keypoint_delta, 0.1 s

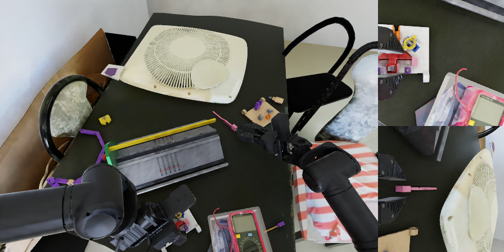R 214 711 485, -57 50 65, 75 -2 66, 29. L -34 694 119, 23 96 15, 53 0 -85, 33. Camera 750, 0 82 58, 100 0 0

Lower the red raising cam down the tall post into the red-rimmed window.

R500500500497500497503500503 L500500500482499527517500472
